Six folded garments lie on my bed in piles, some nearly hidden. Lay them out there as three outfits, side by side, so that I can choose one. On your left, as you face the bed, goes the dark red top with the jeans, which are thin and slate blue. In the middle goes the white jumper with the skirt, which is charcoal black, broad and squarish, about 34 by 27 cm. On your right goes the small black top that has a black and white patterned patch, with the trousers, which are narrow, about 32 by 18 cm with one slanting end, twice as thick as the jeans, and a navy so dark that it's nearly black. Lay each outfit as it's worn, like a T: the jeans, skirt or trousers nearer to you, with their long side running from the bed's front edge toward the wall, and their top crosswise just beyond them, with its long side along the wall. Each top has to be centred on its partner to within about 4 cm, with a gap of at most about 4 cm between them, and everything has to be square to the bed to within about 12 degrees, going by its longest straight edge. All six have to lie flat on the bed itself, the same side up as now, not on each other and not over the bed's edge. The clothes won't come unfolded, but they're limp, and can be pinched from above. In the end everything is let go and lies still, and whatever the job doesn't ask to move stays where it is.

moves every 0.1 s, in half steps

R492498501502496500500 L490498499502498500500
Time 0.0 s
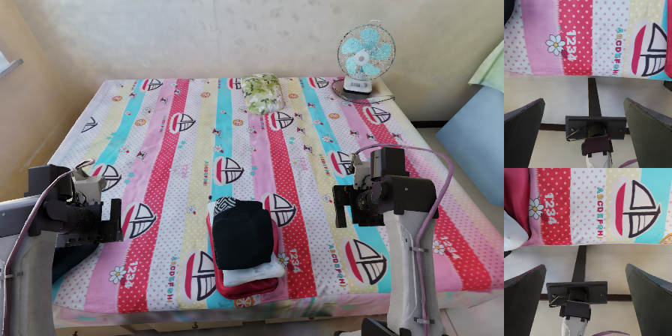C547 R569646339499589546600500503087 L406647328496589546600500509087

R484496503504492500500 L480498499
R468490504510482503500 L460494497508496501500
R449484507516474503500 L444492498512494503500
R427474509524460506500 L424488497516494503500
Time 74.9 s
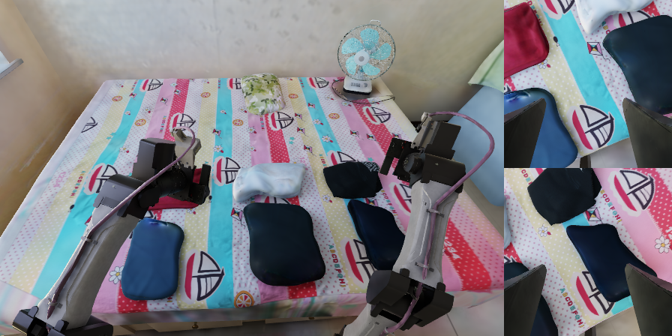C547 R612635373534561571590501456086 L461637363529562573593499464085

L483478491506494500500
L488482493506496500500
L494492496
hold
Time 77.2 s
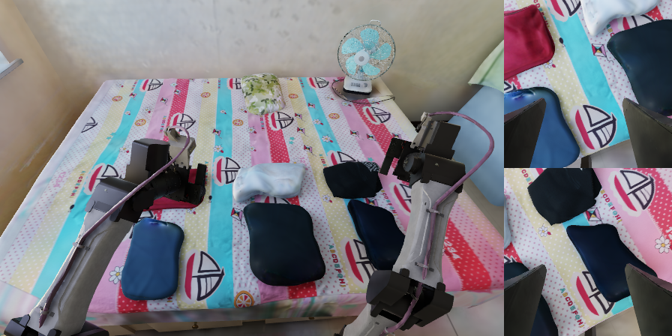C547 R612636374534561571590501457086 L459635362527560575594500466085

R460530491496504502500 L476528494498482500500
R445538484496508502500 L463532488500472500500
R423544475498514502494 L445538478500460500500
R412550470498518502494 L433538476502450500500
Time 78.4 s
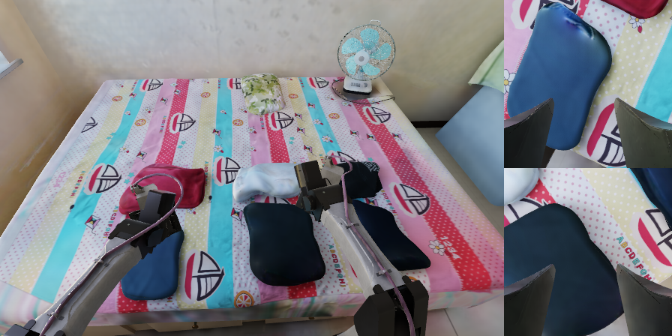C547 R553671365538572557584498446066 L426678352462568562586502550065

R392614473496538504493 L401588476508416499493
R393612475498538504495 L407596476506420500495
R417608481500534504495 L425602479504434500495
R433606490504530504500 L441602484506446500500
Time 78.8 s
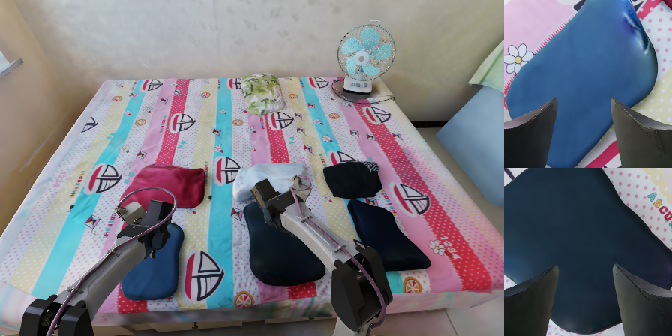C547 R533689361543577548578496437059 L413695348443569543562502579058

R464598496508524503500 L461592489506464502500
R484600495506520500500 L475582490504476504500
R507592490502514496500 L484566493502486504500
R515584489500510494500 L486556493502490504500
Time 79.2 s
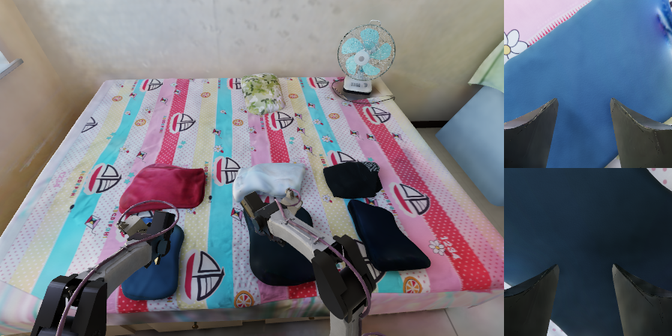C547 R528703362543577547573501432058 L410710348439569538552499585057

R517576487499506492500 L488552493500494506500
R517574487499504492500 L490552493498496506500
R519570487499504490500 L491556489496496506500
R519572483497504492500 L495568484492498503500
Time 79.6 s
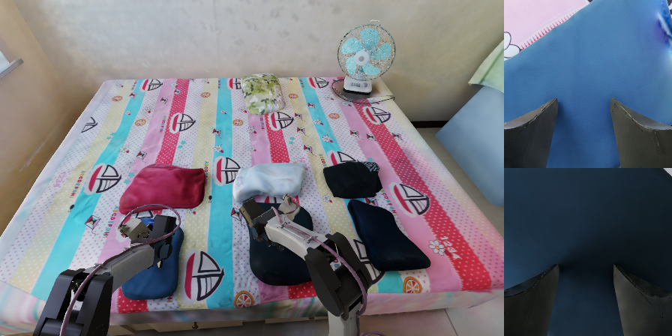C547 R527708362545574551574501432058 L409712350436564541551496586057

R517572481492506495500 L497566478488498499500
R519570479488508499500 L498562476486498497500
R520570477486508501460 L498558476484498495460
R518570477486508501460 L500558476484498493460
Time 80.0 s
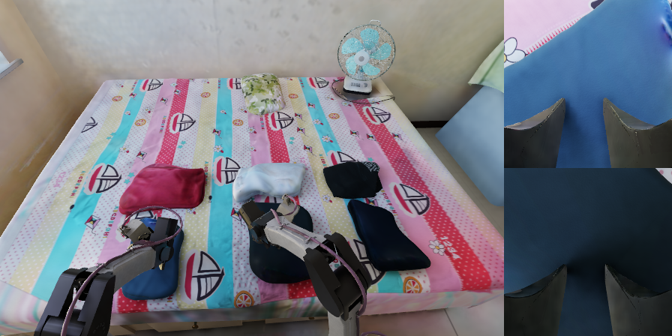C547 R528708364547571553574502432031 L407712349432560541550497587035

R514570475484506503460 L507558484487498487460
R516568469482506501479 L514564475479502485472
R520566465480504499487 L514562475479504487473
R520566465480504499487 L516558477479506487474
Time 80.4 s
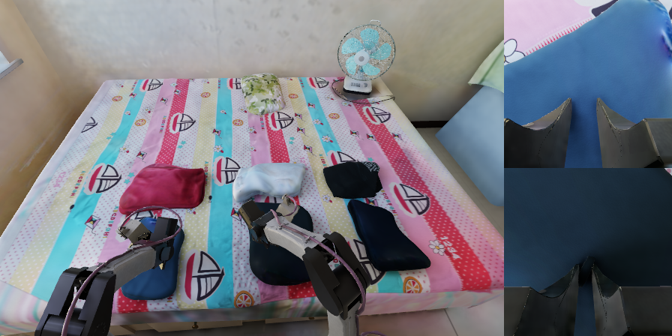C547 R527709365546571554573505432014 L406712350431559541548495588027

R520566465480504499487 L516560477479506487490
R520566465480504499490 L516560475477508486490
R520566465480504499490 L516560475477508486490
R520566465480504499490 L516560475477508486490
R520566465480504499490 L516560475477508486490
R520566465480504499490 L516560475477508486490
R520566465480504499490 L516560475477508486490
R520566465480504499490 L516560475477508486490
R520566465480504499490 L516560475477508486490
R518562465480508499490 L516556475477502486490
R518560467480512499490 L514552477477498486490
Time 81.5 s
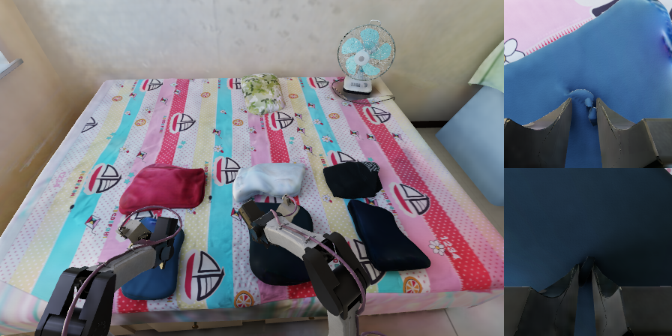C547 R527709365546571554572505431013 L406712350430560540547495588026

R516552473480524499490 L513542483479488487490
R511544479480532501490 L511532485481478487490
R509534485484544501490 L507520488485468487490
R505522488488552503490 L505510492491460487477
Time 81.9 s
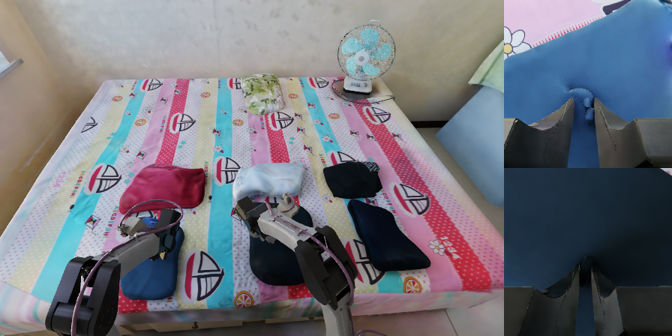C547 R527709364555572541561498421012 L407711350428564527535499594021

R500514496494556506490 L502490496495464490479
R496508504499556508490 L502472500498470494482
R495476510505544510490 L500440504500482496484
R497446514509532511491 L499410516504490498488
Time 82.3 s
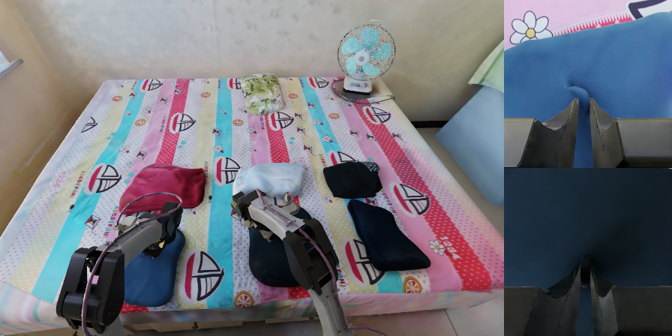C547 R527706363563574524543493410010 L407708346429569511521506598011

R501426522509520509491 L495406540512498501489
R506426528508512507491 L490412555516502503490
R514470535508504503492 L489458543512502505500
R521508539506500498492 L490500527506504506500
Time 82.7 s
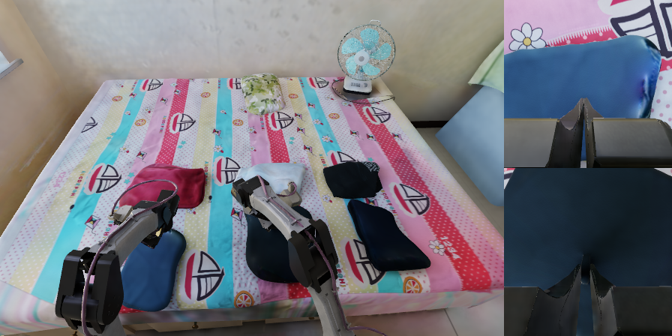C547 R526697367560576524538499407010 L407700352429569514520500598000

R524540526 L493532514502504506500
R523558512499498492492 L492552499496502506500
R524560498495498490492 L491556489491502507500
R524556494493498490492 L491548491491502507500
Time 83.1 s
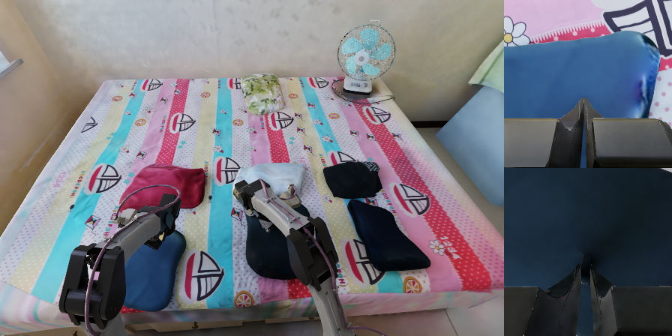C547 R526703370559577526538502408009 L407708354430569517521498598000

R524538496495500490492 L491528491493502508500
R524526494495500490492 L492512493493500508500
R526520496495500490492 L492502493496500506500
R526520496495500490492 L492500497498500506500
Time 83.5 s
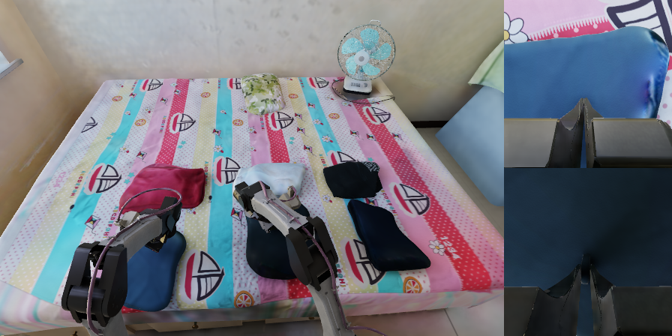C547 R526705370558577526538502408009 L407710354430569516521499598000

R524520496495500490492 L492498497498500506500
R524520496495500490492 L492498497498500506500
R524514496497500490492 L492498497498500506500
R522508497499500492492 L494500498
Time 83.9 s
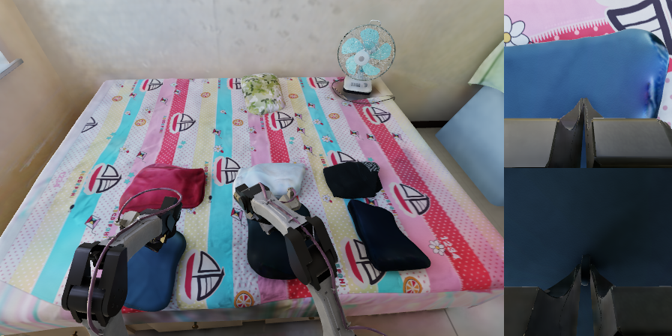C547 R527707369560576525539500408009 L406710354428568516521499598000

R518502501498500494492
R512498503
R506496502
R502498502
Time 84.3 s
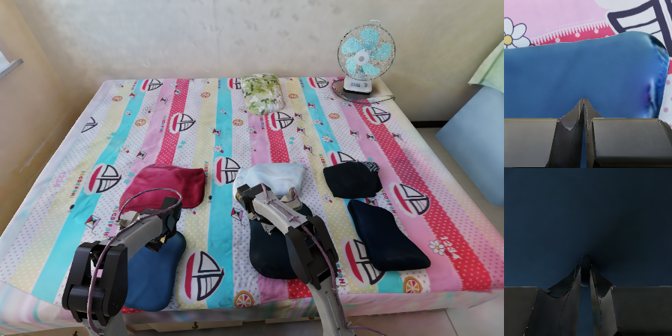C547 R528708369561576524539499408009 L406710354428567516521500598000

hold
hold
hold
hold
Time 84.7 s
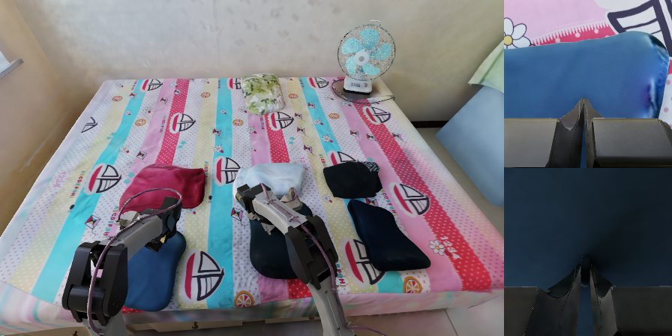C547 R529708369561575524539498408009 L406710354428567516521500598000

hold
hold
R498496500502500500520 L502492496500506500540
R498496500502500500520 L502486494500510500540
R494488500502500502518 L507464486500520500540
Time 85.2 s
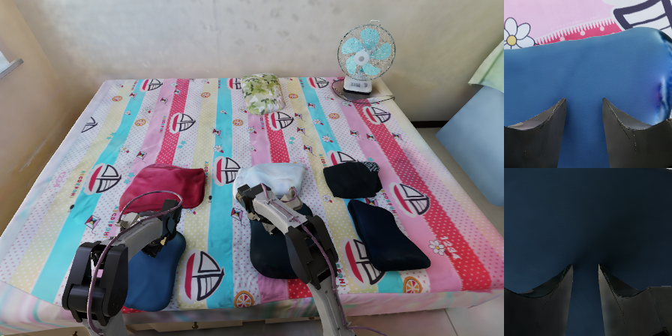C547 R530707370563573525539498408028 L406712352428567516523503597041

R486480497 L511438487504528498518
R476458494497502512509 L514426475502540498512
R466436498499502520507 L518438465498550500500
R458414495498498530514 L522466465498556498500
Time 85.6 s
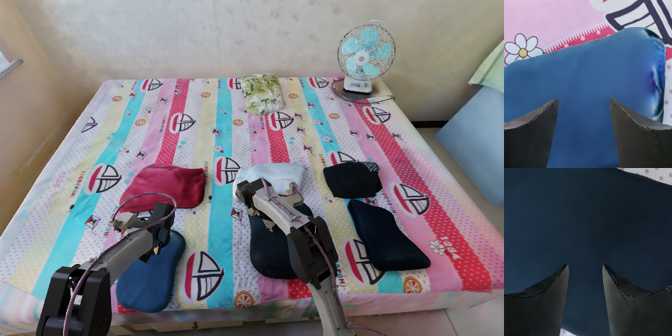C547 R530700369564574522539494408039 L406703348431566530539499592056

R457400485494494536511 L525488462496560498500
R470384468496480530515 L526506464492556499500
R483370457502466524509 L526512468492552499500
R502370442511452509510 L523524481494540498500
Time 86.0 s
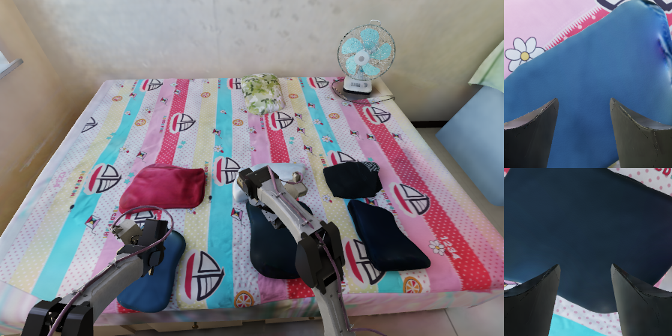C547 R529685365556579526548495412057 L408706342440566545561501580056

R521382431516444493505 L519534491496528498500
R528396436519434483508 L516542499498518496500
R534404442517428479506 L514548501498512496500
R539400458511422481509 L514550501498508496500
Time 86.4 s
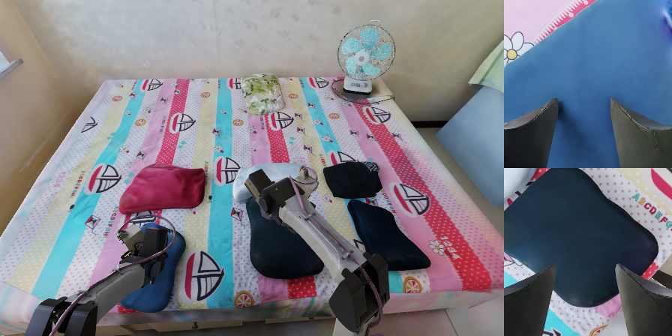C547 R535668358547571552572503431067 L409712341444566550567501574056

R538396472507418482506 L514546501498506496500
R529400490503414484509 L514540497496504494500
R526410502499410486507 L512536495495504492500
R509422513497408488509 L512534495495504490460
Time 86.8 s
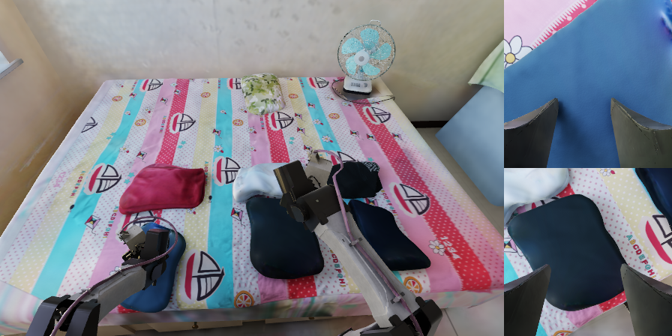C547 R544651359531563571592500460078 L408713342442563552567502574049

R495426520499408492505 L514534495495504490460
R478422525504412500506 L519538489491504487460
R470414528510420507500 L517540483489504487480
R460426523511430509500 L513538481487504489486
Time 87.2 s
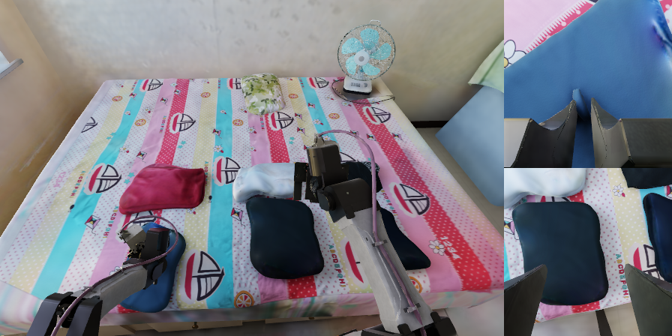C547 R548641364510564577599496491084 L409713344442562554567498574014

R457442521509440509500 L513538481487506489487
R455466511505454508500 L513538481487506491487
R460476503505468510500 L513538479487504491490
R462478496505476512500 L513538479487504491490
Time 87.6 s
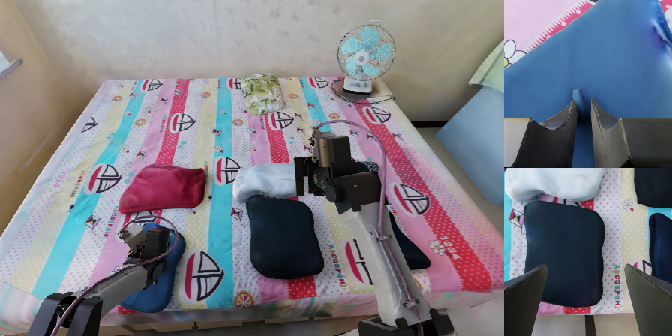C547 R547638367498563577600495506084 L409713344442562554567498574014

R466476496505482512500 L513536481487504491490
R468476496507484512500 L513538481487506491490
R470476496507486512500 L513538481487506491490
R474478496505488510500 L513538479487506491490
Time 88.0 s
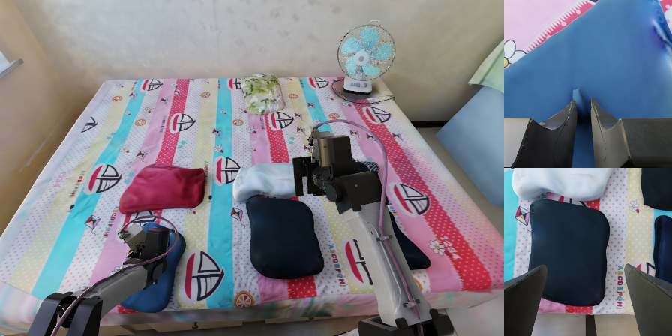C547 R545638366494563577599497510084 L409713344442562553567498574014

R480480497505492508500 L513538479487506491490
R486484497506494506500 L513538479487506491490
R494492498 L513538479485506491490
R498496496 L513538479485506491490
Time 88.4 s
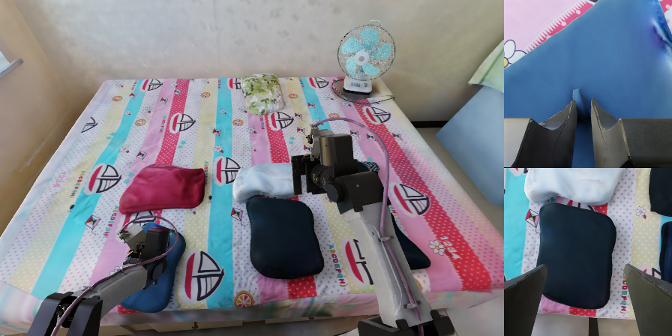C547 R543636367489562578599500514084 L409713344442562553567498574014

R500496494 L513538479487506489490
R502498496 L513538481487506489490
L513538479487506491490
L513536479487504491490
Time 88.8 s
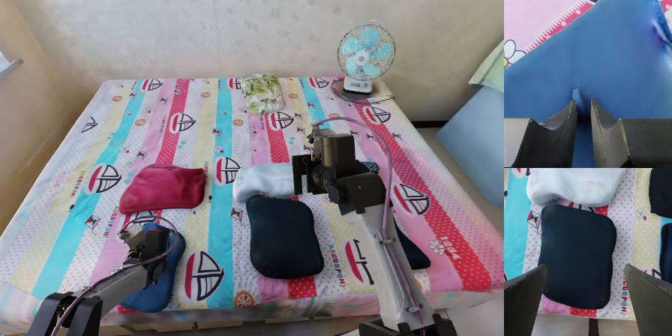C547 R543635366489561579599501514084 L409713344442562553567498574014

R502506500 L511538479487504491490
R500506500 L513538481487506491490
R502506500 L513538479487506491490
R502506500 L513538479487506491490
R502506500 L513538479487506491490
R500506500 L513538479485506491490
R500506500 L513538479485506491490
R500506500 L513538481487506491490
R500506500 L513538481487506491490
L513538479487506491490
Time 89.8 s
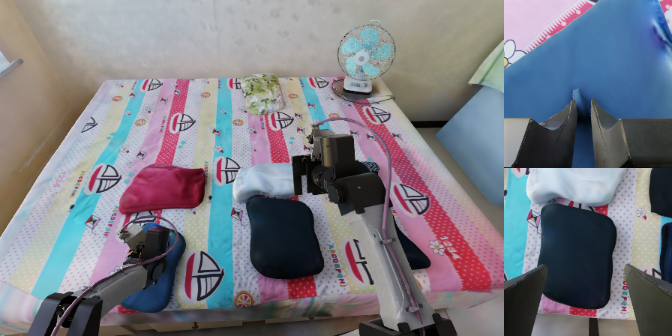C547 R543635366489561578599501514084 L409713344442562553567498574014

L513538479487506491490
L513538479487506491490
L513538479485506491490
L513536479485500491490
L513534481487496489490
L511528483487484489490
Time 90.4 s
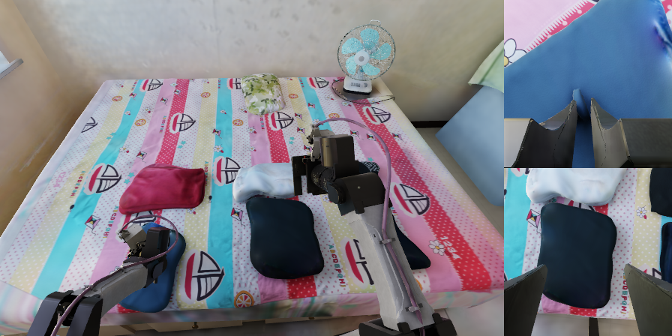C547 R543635366489561578599501514084 L409713344442562552566498575014

L509522485489476489490
L507516488491464491490
L503508490494454494490
L502500494498450494490
